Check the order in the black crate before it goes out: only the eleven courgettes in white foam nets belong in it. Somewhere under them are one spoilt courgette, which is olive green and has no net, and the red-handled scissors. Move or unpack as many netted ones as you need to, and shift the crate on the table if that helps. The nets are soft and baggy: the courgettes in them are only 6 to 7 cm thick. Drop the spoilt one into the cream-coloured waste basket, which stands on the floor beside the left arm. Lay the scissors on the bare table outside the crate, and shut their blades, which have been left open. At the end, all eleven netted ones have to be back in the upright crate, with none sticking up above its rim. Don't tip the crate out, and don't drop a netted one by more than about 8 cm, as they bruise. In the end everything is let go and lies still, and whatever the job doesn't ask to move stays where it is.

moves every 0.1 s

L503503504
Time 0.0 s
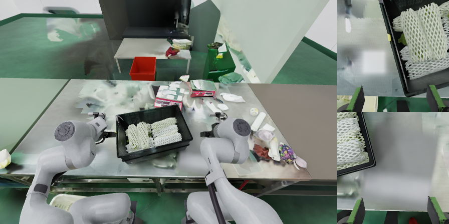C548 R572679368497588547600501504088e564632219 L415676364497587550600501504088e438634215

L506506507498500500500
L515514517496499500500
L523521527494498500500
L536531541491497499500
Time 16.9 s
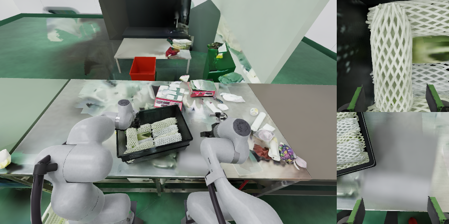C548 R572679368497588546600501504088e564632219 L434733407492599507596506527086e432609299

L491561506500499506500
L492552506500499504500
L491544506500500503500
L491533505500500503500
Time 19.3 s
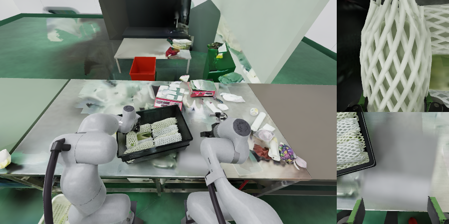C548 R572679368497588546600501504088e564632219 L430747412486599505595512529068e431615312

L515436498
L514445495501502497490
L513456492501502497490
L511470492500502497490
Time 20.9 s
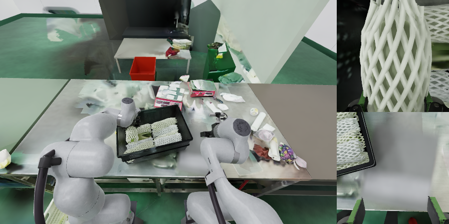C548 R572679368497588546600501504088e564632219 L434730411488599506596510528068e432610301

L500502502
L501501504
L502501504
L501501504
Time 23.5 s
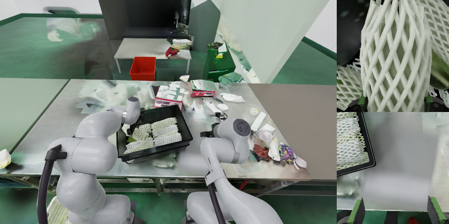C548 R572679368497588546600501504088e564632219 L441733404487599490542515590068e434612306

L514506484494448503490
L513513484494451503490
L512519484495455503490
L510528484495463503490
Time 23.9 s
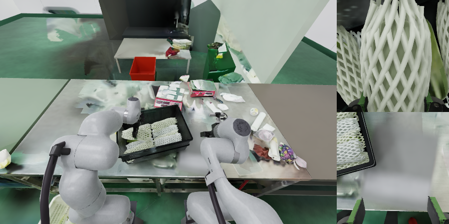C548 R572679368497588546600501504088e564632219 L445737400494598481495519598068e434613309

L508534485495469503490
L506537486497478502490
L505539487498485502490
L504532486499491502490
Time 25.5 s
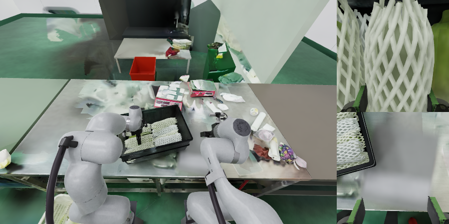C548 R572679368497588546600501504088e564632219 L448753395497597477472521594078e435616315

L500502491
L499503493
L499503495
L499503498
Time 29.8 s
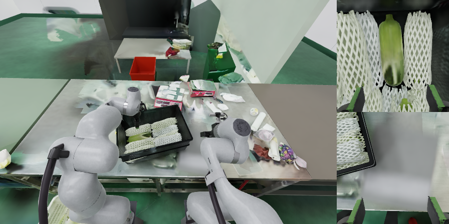C548 R572679368497588546600501504088e564632219 L444719416490599497472500596087e435612306

L500500497
L500501497
L500501498
hold
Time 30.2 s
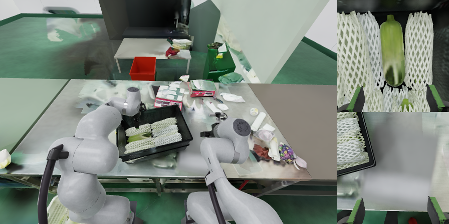C548 R572679368497588546600501504088e564632219 L444719415490599497472500596087e435612306

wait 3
L501505501
L501509501
L502520502499499499500
L503529503
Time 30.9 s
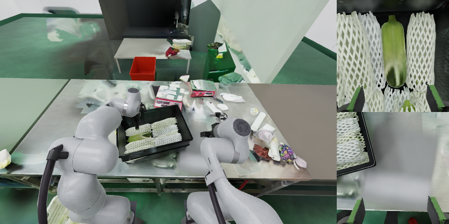C548 R572679368497588546600501504088e564632219 L444721414490599496472501596087e435612306

L504541504498498499492
L504550506498498499492
L504548507498498499492
L503550507
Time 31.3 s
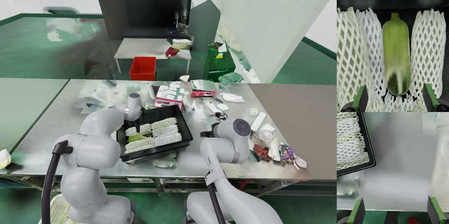C548 R572679368497588546600501504088e564632219 L445732414491599494471503596079e435614311

L503550507498499499500
L502548506
L500550505499499499495
L498552505499499500495
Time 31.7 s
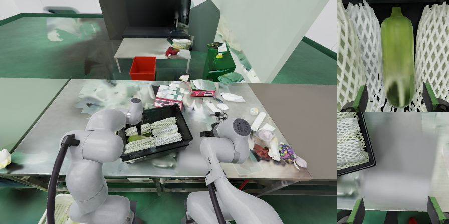C548 R572679368497588546600501504088e564632219 L446745413492599493470505595076e435617317

L497544505
L496543504
L496542505
L495540504
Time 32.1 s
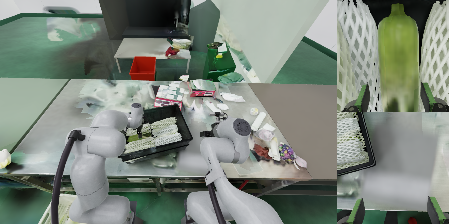C548 R572679368497588546600501504088e564632219 L445757413492599492470505595074e435621323

L495537504
L496531504
L496526504
L497520504
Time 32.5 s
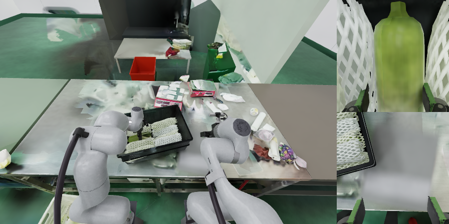C548 R572679368497588546600501504088e564632219 L445764413493599492470506595074e436624327

L497515505
L497512503500500501460
L498512503500500501460
L498511503500500501460
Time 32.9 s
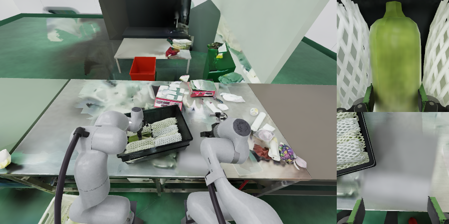C548 R572679368497588546600501504088e564632219 L444765413493599493470505595058e435624327

L498512501499500501460
L498512501499500501460
L498512501499500501460
L498511501499500501460
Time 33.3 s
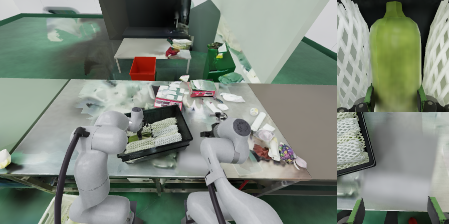C548 R572679368497588546600501504088e564632219 L445765413492599493470504595057e436625327

L498511501
L498510501
L498510501
L498510501
L498506501
L498502501
L498490501
L498478501
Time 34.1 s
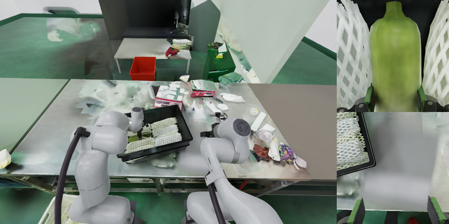C548 R572679368497588546600501504088e564632219 L445765413492599493470504595057e436625327

L498459502
L498441502
L499421503
L500429503
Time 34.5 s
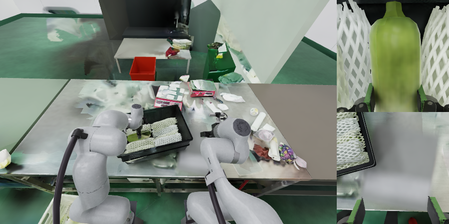C548 R572679368497588546600501504088e564632219 L443756414490599491469506595057e436622324

L502423501
L503423499
L504420499
L505424500501501497490
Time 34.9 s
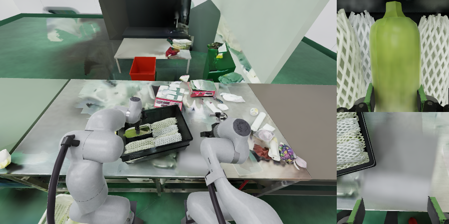C548 R572679368497588546600501504088e564632219 L442739414489599491468505595057e435617316

L506429501501501496490
L507443500501502496490
L507455499500502496490
L507468499500502496490
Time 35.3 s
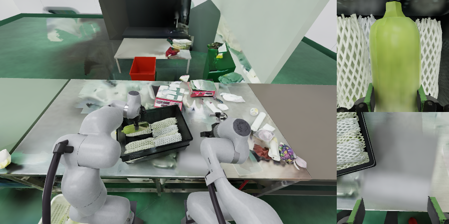C548 R572679368497588546600501504088e564632219 L442727414488599492468504595057e435614310

L508475499500502496490
L508479500500502496490
L508479500500502496490
L508479500500502496490
L507479500500502496490
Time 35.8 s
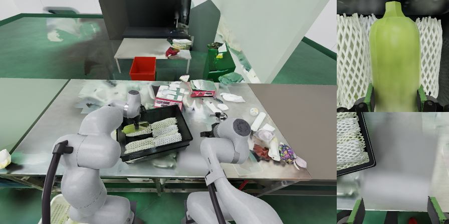C548 R572679368497588546600501504088e564632219 L443726414489599492469505595057e435613310

L506480500500501496490
L503485500
L501491499
L499498499
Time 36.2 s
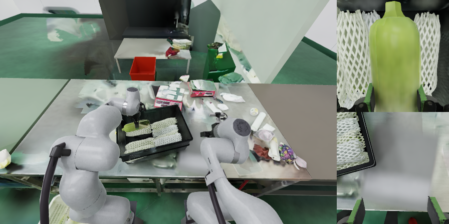C548 R572679368497588546600501504088e564632219 L444721414492599492470505595057e435613308

L499503499
L499505500
L499505500
L500505500
L500504500
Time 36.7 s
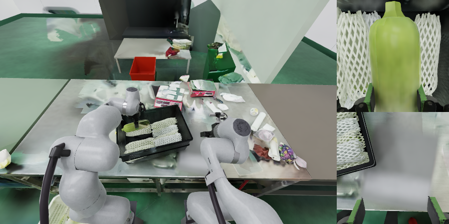C548 R572679368497588546600501504088e564632219 L444721414492599492469505595057e435612307

L500504501
L500502502
L500502502
L500501503
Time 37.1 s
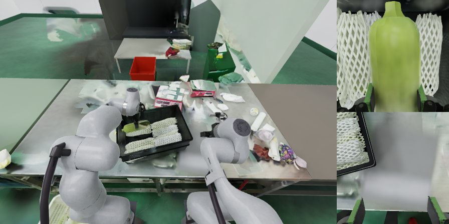C548 R572679368497588547600501504088e564632219 L444722413492599491469506595057e435613308

L501500503
L500499503
L500499502
hold
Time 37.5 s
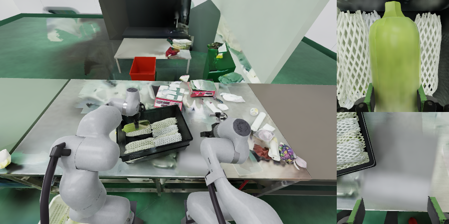C548 R572679368497588547600501504088e564632219 L444722414492599492469505595057e435613308

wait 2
L499494500
L499488499
L495473497
L492459493
L481445483
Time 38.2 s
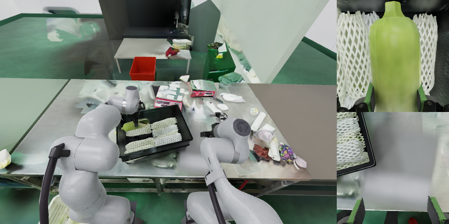C548 R572679368497588547600501504088e564632219 L443717415492599492469505595057e434612306

L471435475
L455439464
L444445455
R497502502500497499500 L432464445
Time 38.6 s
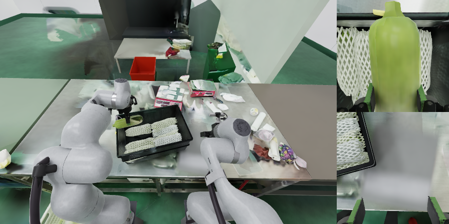C548 R572679368497588547600501504088e564632219 L430700408492599492469505595057e432608295

R494504505499495499500 L425480438
R484510511498487497500 L420494432
R476516517497480496500 L418501430
R464524526495471495500 L418504430
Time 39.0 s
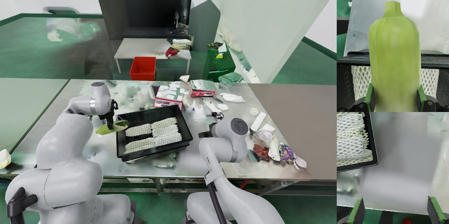C548 R568681370495589545599498516088e567630222 L407697390495599491468507595057e429606280

R456531533494464494500 L418506431501502503490
R450536539492459493500 L420509433502503504490
R446538544491455492500 L422511433502504504490
R446538547491454491500 L425517432502505504490
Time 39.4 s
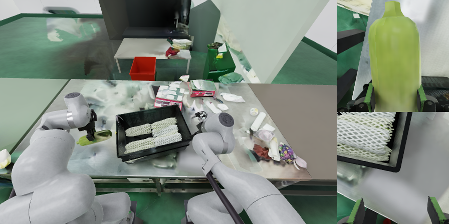C548 R552691377485592536583493555088e576620236 L382700371495600492470506595057e428607267

R446538549491453490500 L427521432502506504490
R446538549491453490500 L431527431502507504490
R446538549491453490500 L435532431501507504490
R445538549491453491500 L440537431501509504490
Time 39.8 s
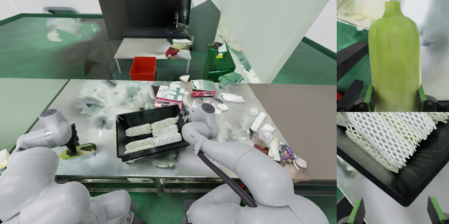C548 R538701387481596522552490585088e579610259 L363707353494600493473505596057e428608260

R444538549491453491500 L444541432501510504490
R446537547491455491500 L447545433502511505490
R448536544491457491500 L449547433502511504490
R455531538492463492500 L451550434502511504490
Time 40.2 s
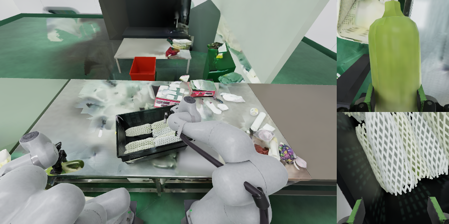C548 R520713400485599507501494600088e565607287 L343723329491600497483502598057e427608256

R462526533493468493500 L451553436501511504490
R473518524494477495500 L450558438499511504490
R480511517495483497500 L450562440498512504490
R487504509496490499500 L451568443496512504490
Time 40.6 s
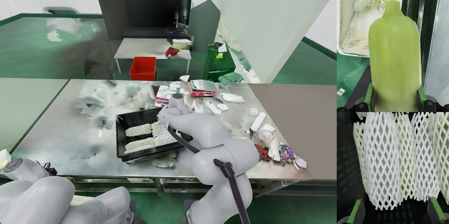C548 R512719407491600500477498597088e553609300 L330739309489599502492497600056e422608261

R492500503496494501500 L453573447496511504490
R494498499497497502500 L459566459495509503490
R495498497497499502500 L466561467493507504490e453521611
R496499497497499502500 L464567466492508504490e440534600
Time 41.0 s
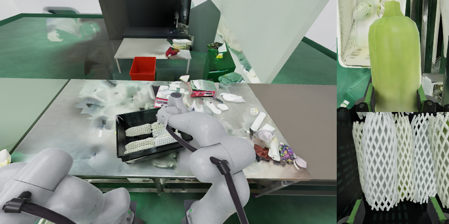C548 R511719408492600499474498597088e551610302 L322753298488599506498494600056e411609280

R496499496497499502500 L471557472493506503490e446533573
R497499498 L473572468494506501490e429545552
L474583467496505500490
L475593472498505500490
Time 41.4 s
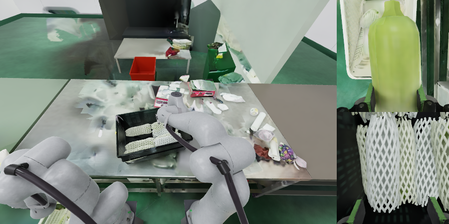C548 R510719407490599497473500596088e551610302 L314774288485599501505499600056e390622298

R501502501 L477600476499504499490
R501502501 L481605484
R501501501 L485607490
L489604496
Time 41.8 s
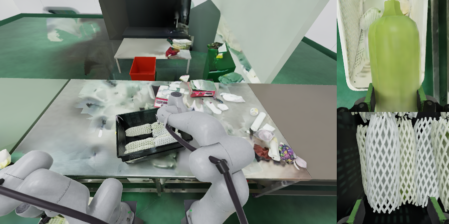C548 R510719407490599497473501596088e551610303 L310803282486599501508500600056e366643291

L492601499
L494587501e457585460
L495574502e471575468
L496552504
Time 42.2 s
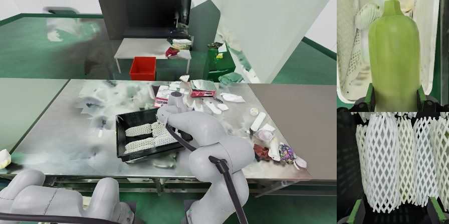C548 R510719407490599497474501596088e551610303 L310830280487599501507500600056e353666281

L496534506
L496516507500502502532
L497504507501503502532
L499497506501503501532
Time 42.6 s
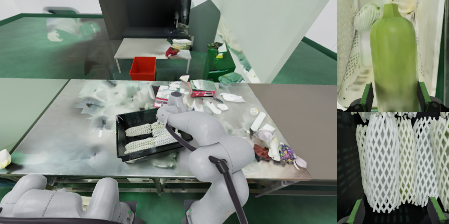C548 R510719407490599497474501596088e551610303 L308837281485599500506501600072e351675279

L501496505501502501523
L505498504501502500510
L507499505
L509500504
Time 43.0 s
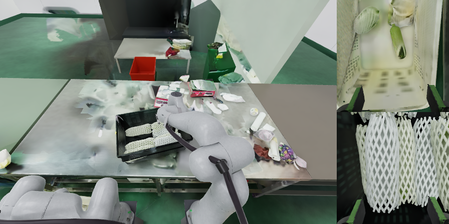C548 R510719407490599497474501596088e551610303 L307836282484599501507500600088e351675278

L510500502
L508500501
L505499500
hold
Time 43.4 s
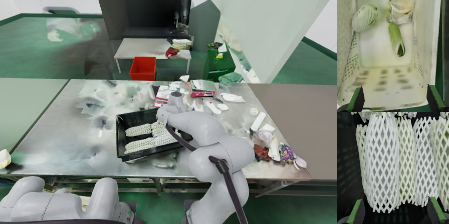C548 R510719407490599497474501596088e551610303 L309836282485599501508500600088e351675277

hold
L499493500
L499488500
L499476500
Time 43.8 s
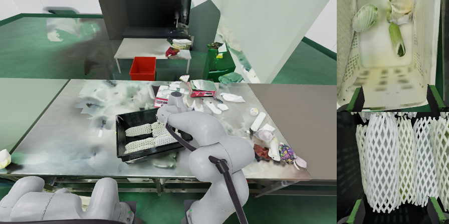C548 R510719407490599497474501596088e551610303 L309835282485599501508500600088e351673277

L500466500
L501459500
L503455501
L505460501
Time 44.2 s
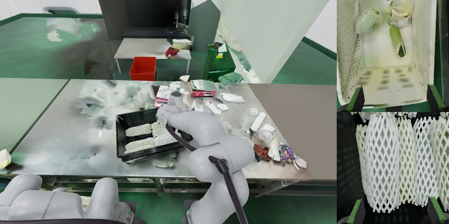C548 R510719407490599497474501596088e551610303 L307825281484599501510500599088e353665278

L505467502
L505479503500497498500
L504489503500497498500
L503496502500497498500
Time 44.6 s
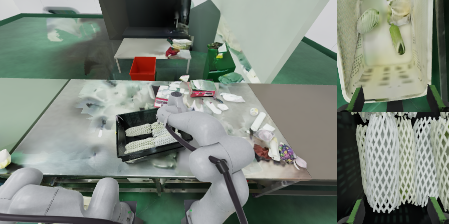C548 R510719407490599497473501596088e551610303 L308819282485599501511501599088e356658281

L502499502500496499500
L501500502501496499500e501499505
L500499502501496499500
L499499502501497500500
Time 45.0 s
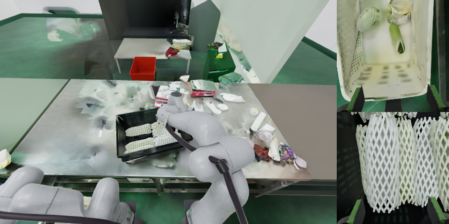C548 R510719407490599497473501596088e551610303 L309819282485599501510500600088e356657282

L499499502
L498498502
L498499502e501499502
L498499502
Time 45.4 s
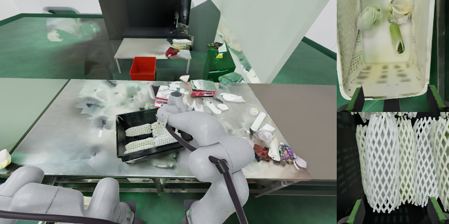C548 R510719407490599497473501596088e551610303 L309819281485599501507500600088e356657282

L498500502
L496501502
L497502500
L498502498
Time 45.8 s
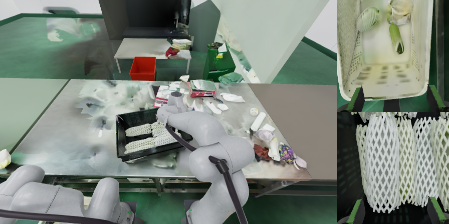C548 R510719407490599497473501596088e551610303 L309818282485599501508500600088e356657283

L499503499
L500503499
L500503499
L500503499
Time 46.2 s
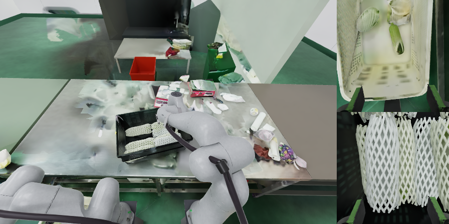C548 R510719407490599497473501596088e551610303 L309818282485599501508500600088e356657283

L500503499
L500503500
L500503500
L500502500
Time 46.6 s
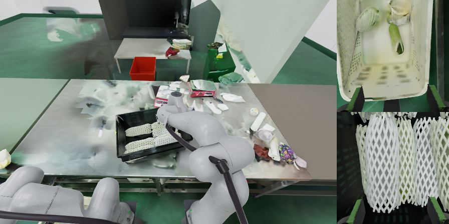C548 R510719407490599497473501596088e551610303 L309818282485599502508499600088e356657282

hold
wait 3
R501505496501501500500
R501510492
R500523487502503500495
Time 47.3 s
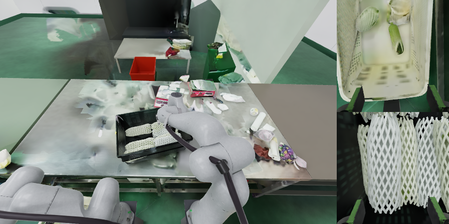C548 R510720406490599496473501596088e551610302 L309819282485599502508499600088e356658282

R499533485504504501495
R498547483505505501492
R496557482505505501500
R495560486504505501500
